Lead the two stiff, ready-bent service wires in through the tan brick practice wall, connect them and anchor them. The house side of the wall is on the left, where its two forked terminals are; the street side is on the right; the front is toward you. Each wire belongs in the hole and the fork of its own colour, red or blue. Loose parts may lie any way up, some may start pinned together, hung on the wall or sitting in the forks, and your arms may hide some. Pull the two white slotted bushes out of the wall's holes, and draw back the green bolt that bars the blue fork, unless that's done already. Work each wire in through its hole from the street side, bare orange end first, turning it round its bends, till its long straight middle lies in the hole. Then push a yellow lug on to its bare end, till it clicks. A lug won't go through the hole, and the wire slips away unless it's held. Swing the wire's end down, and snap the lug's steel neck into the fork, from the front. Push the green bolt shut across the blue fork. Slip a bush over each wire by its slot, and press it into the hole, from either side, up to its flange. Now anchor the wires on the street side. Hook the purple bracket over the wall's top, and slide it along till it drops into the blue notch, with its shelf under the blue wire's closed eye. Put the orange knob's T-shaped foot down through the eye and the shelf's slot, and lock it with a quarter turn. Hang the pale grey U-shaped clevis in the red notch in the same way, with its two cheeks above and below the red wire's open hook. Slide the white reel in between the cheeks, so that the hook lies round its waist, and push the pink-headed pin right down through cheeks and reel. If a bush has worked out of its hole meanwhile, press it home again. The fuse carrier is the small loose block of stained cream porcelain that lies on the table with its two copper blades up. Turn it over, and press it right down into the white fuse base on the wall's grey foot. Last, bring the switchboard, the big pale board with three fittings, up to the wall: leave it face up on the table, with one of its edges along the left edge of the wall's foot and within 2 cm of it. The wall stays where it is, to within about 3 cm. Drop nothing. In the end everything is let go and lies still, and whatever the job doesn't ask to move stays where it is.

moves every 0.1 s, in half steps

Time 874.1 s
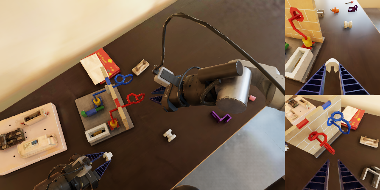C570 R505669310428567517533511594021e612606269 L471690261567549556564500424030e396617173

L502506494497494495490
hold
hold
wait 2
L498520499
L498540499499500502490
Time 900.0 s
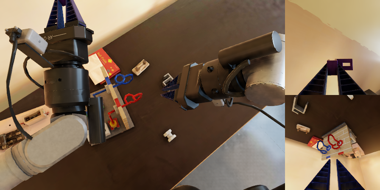C570 R514642302447584513477501403016e612594261 L458584337489467594593465498022e418604224

L531488523482488492490e547474530
L537494516479492493490e544476525
L539502510478494495490e543478522
L544506506478496495490e543478518
L548512501478498497490e541478515
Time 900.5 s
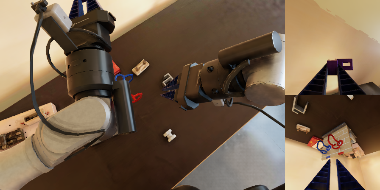C570 R514642302447584513477501403016e612594261 L468586341482489598591461512022e429598230

L549512497480500498490e538482512
L546514496482502498490e534484511
L542514493481502500490e531486508
L539512491483502501490e529488507
L534508492489502501490e523490506
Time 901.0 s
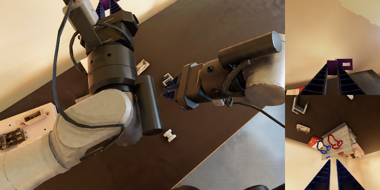C570 R514642302447584513477501403016e612594261 L480591339483506598591463518022e437595233

L523506495492502499490e516494503
L513504498e510496503
Le504498501
hold
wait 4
L496512501496498501490e502500501
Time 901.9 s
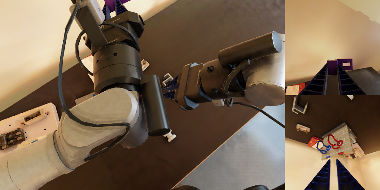C570 R514642302447584513477501403016e612594261 L482592339484509598591464518022e439594234

L485542499483494501490e504506506
L473580498470490501490e505512510
L470614490458488499490e506518514
L468640477445488501490e507522517
L475650460439492501490e509524518
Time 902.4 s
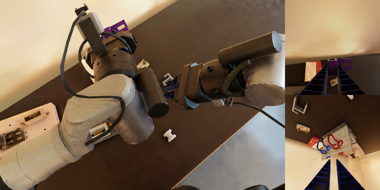C570 R514642302447584513477501403016e612594261 L475620334475545586589476538022e441598236

L484648444435496500490e507526517
L496638429435500498490e509526518
L504618423442502498490e508526515
L509594427448506498490e506522513
L511566440459506495490e505516510
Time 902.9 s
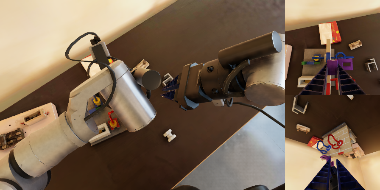C570 R514642302447584513477501403016e612594261 L475652315477583551590499544022e443603240

L505534466478504497490e501510504
L502512488492502498490e499506502
L501504498
L500500500
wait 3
L495506496
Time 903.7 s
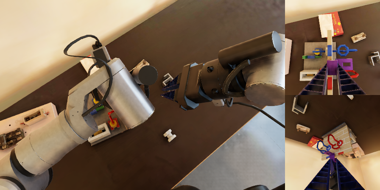C570 R514642302447584513477501403016e612594261 L476655312479586545591500543022e443605241

L490514492
L491524495
L494530498
L494528506496500499490
L493520515492500498490
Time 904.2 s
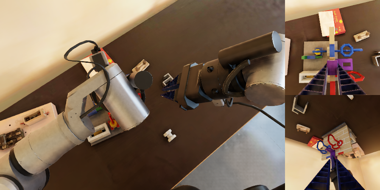C570 R514642302447584513477501403016e612594261 L474660313479587544591500542022e441607241

L489512520490500497490
L488508523491500495490
L493504517495498496490
L493502515e510492501
L493502515e510492501
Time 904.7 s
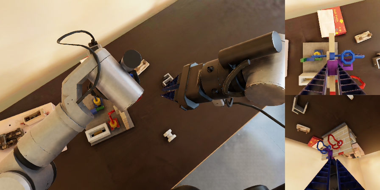C570 R514642302447584513477501403016e612594261 L472662317482590539590500543022e444608242

L493500515
L497502510
L496502511
L494502511
L495502509
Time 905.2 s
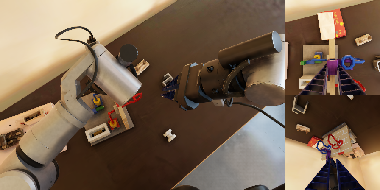C570 R514642302447584513477501403016e612594261 L471662320481590539590500543022e446608243

L496502507
L498504506507500504490
L499508504517500507490
L500506500511502506490
L500506500
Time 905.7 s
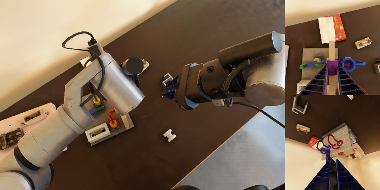C570 R514642302447584513477501403016e612594261 L470663320478586545590500543022e443608242

hold
hold
R500500500500500500530 L500502500500500500514
R500500500500500500531 L500502500500500500513
R500500500500500500517 L500502500500500500510
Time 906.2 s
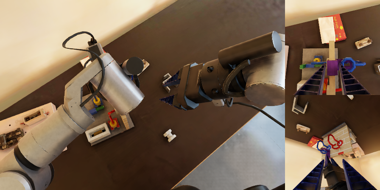C570 R514642302447584513477501403044e612594261 L470663320478586545590500543033e443608242

hold
hold
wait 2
R513516504514482496500 L504478489
R527532509530462491500 L509458478
R541548511540446488500 L511448478
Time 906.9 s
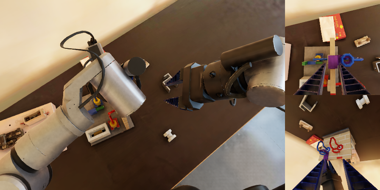C570 R517646303448584516498518402045e615597260 L471658317478587545590501543033e443606241

R548554514547436484500 L511454478
R550558514547438484500 L506470487
R549556512547438484500 L503486497
R547556511547438486500 L500496500
R545554510544440487500 L500496500
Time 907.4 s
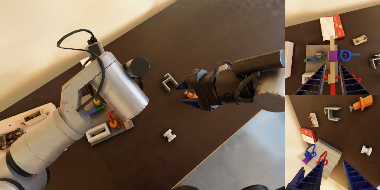C570 R530660308448582524556554438045e623609256 L473654315478587545591500542033e443603240

R545552510542444486500 L500496500
R542550512542444486500 L500496500
R541550509542444486500 L500496500
R541548509542448488500 L500496500
R539546509540450488500 L500496500
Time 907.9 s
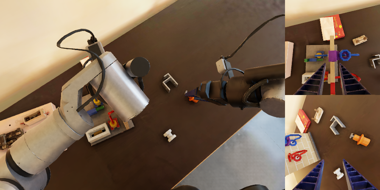C570 R541672311444577529581558502045e628622250 L473653315478586545591500542033e443603240

R539548510538450487500
R539546510535450488500e509560478
R541544511535452488500e507564477
R536540512537452491500
R536542512537454491500
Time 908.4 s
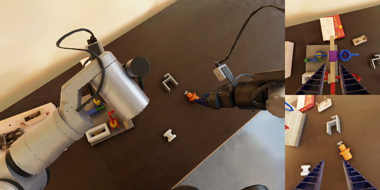C570 R551684314438573528571537559045e631636244 L473653315478586545590500543033e443603240

R538542512537454489500
R537542510535454488500
R533536509530462491500
R529532509526466492500
R515518505514482496500
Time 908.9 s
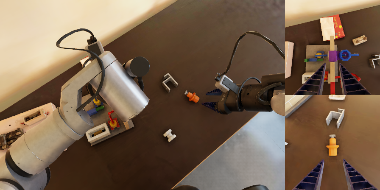C570 R558693316435571526545509589045e630645241 L473653315478586545590500543033e443603240

R506506502
hold
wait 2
R489510503496502499500
R475520505495502496500
R471524505
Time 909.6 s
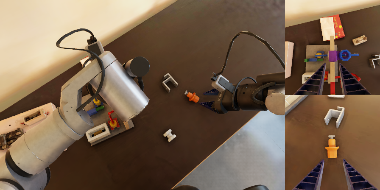C570 R556696317436572525546510588045e630645243 L473653315478586545590500543033e443603240

R473524506499500497500
R475524507
R475522505
R487514502
R496504501
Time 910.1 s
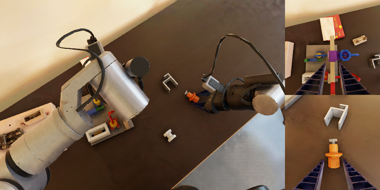C570 R551701318436573525546510588045e628645246 L473653315478586545590500543033e443603240

hold
hold
hold
R500500500500500500460
R500500500500500500460
R500500500500500500469
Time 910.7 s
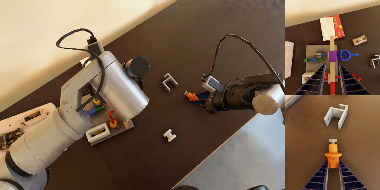C570 R551701318436573525546510588024e628645247 L473653315478586545590500543033e442603239

R500500500500500500477
R500500500500500500476
R500500500500500500476
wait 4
R500476500 L490494480506498489500
R499454502 L477488461509496480500
R497448503 L462484437512494468500
R498456499 L459482419515494459500
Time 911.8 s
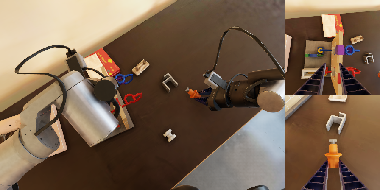C570 R551693319437573525546510588024e629642248 L466649306493585552586480546033e425604228

R498474499 L449478410517492455500
R500492500 L449478404518492451500
L451480411519492456500
L453482418517490461500
L467490439512494470500
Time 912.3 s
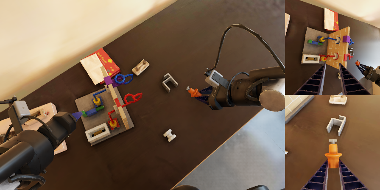C570 R551691319437573525546510588024e629641248 L454643284521573565566440546033e399608192

L474494458507496479500
L488500479501498490500
L495502496
L504504499
L503502499
L503502499
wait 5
R504500501503500497490e500496500
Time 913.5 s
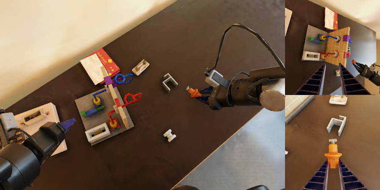C570 R551691319437573525546510588024e629640248 L451642280525570567561435545033e398608180

R511496510508496490490e501484504
R523486520515492480490e501464511
R535476534523488469490e499448516
R539468542529482461490e496434520
R541456549534478452490e490420524
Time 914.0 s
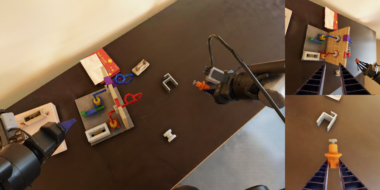C570 R559685327454582534535481592024e628628252 L451642280525570567561435545033e398608180

R533442555538472447490e483410528
R521428559540466441490e471404531
R503418562543462438490e459400535
R481408559544456434490e447398533
R452406552542450434490e432402535
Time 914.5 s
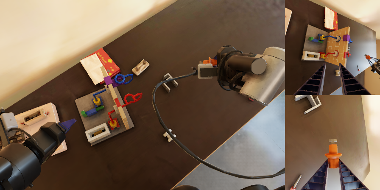C570 R561664343486581557480441578024e617603260 L451642280525570567561435545033e398608180

R423408544542446434490e419408537
R397412534542444434490e407416533
R369426516539440437490e397426532
R351446500536438440490e392438528
R338464481533438443490e390452523
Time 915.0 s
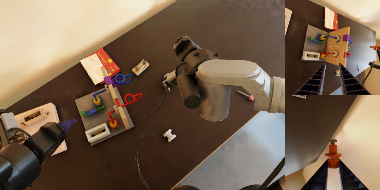C570 R529644349491560579416452526025e592584268 L451642280525570567561435545033e398608180

R334484461529440449490e388464521
R339502446526442454490e394476516
R348516436522444459490e402486510
R365524431519450466490e412492507
R386530429516456471490e423498503
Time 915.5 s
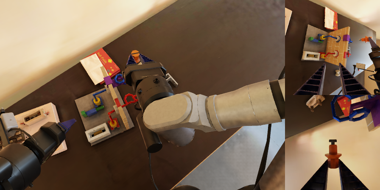C570 R490646334470549582405488472025e567578271 L451642280525570567561435545033e398608180

R412530436512464477490e439502501
R436524450507474485490e456502500
R466516470503486490490e475502500
R487506487501494496490e489502501
R497502497
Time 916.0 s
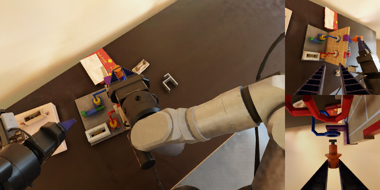C570 R478650325462549578410499457025e558579271 L451642280525570567561435545033e398608180

hold
hold
hold
R500512500502502501490
R502522501504502501490
R504528499504502499490
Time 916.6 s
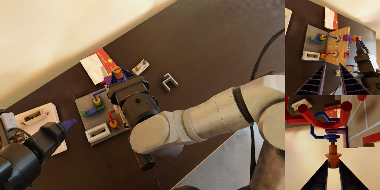C570 R478653325462547580409499458025e556580272 L451642280525570567561435545033e398608180

R504526499504504499490
R501514498
R501508498
R499506497e502514513
R499512496e503518518
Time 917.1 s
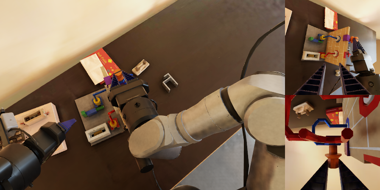C570 R479656325464546581409500459025e553583274 L451642280525570567561435545033e398608180

R499512497
R499510497
R500510500
R500510500
R500510500
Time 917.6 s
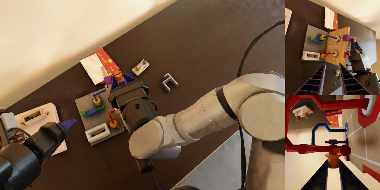C570 R478658324464546581409500459025e552585276 L451642280525570567561435545033e398608180

R500508500e504516514
R502504501e506514513
hold
hold
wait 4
R500502500498486499490
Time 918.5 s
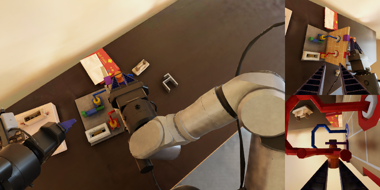C570 R478659324462546580410500457025e555587278 L451642280525570567561435545033e398608180

R500502500496470499490
R504502499497468497490
R504502499497468497490
R502502501498468499490e563492489
R502502501500468500490e555492486
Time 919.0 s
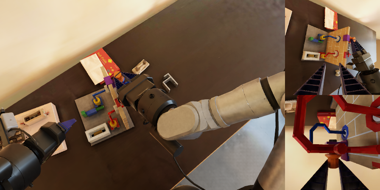C570 R478659324439548564427500431025e573587278 L451642280525570567561435545033e398608180

R504502501501468498490
R505502504498468499490
R503502503498468499490
R503502503500470500490e541518497
R503502503500468500490e537524502
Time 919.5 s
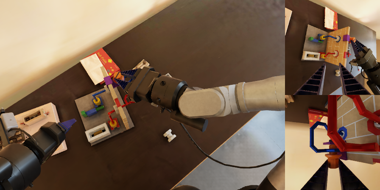C570 R477659323423548542453500412025e587592278 L451642280525570567561435545033e398608180

R504502506501468498490
R504502508498484499490
R502502507
hold
hold
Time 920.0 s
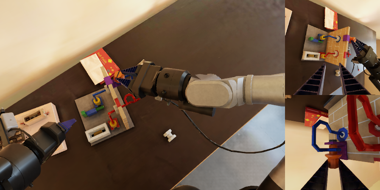C570 R478659324419548533462500408025e592597279 L451642280525570567561435545033e398608180

hold
R500502500500500500522
R500502500500500500522
R500500500500500500518
R498496499
R498496499
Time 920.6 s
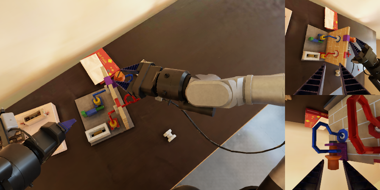C570 R478660324419548533462499408045e593597278 L451642280525570567561435545033e398608180

R498496499
R498496499
R522482490
R543470483
R545470485492506504500
R535476484485510508500
R518486491462524515500
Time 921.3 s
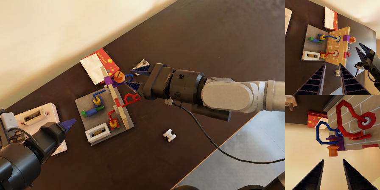C570 R487654320419548533456487411045e601594272 L451642280525570567561435545033e398608180

R503494499440538523500
R497496501433542526500
R498498499428544527500
R497496501428546527500
R497496501428544527500
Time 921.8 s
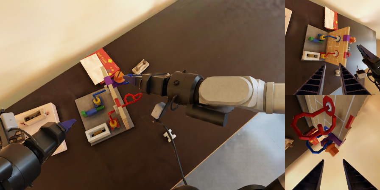C570 R487654320421551533440428466045e598590270 L451642280525570567561435545033e398608180

R497496501428544527500
R497494503428546527500
R497494503428546527500
R498494506428546527500
R498494506428546527500
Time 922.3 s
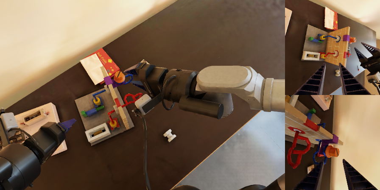C570 R486654320421553531464420547045e593584268 L451642280525570567561435545033e398608180

R498494506428546527500
R498494506428546527500
R499494508430546528500
R501494509430546528500e441458475
R501496509428546527500
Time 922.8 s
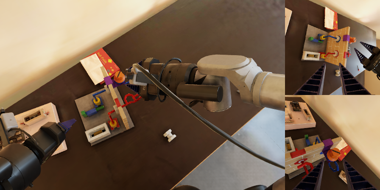C570 R485653320419552527514471595045e581574263 L451642280525570567561435545033e398608180

R503496509441538521500
R503496509453532516500
R500496506476518509500
R501496504e505502504
hold
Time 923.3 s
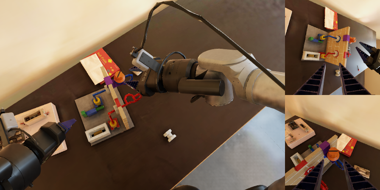C570 R486653321420552528533500594045e574571261 L451642280525570567561435545033e398608180

hold
hold
hold
R486510504501500504500
R474520510499502508500
R472522510498502508500
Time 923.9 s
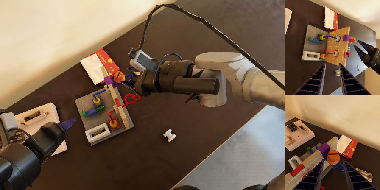C570 R482655322418549529533501594045e576575266 L451642280525570567561435545033e398608180

R472518510
R472514510
R474514508
R486508506
R495502503
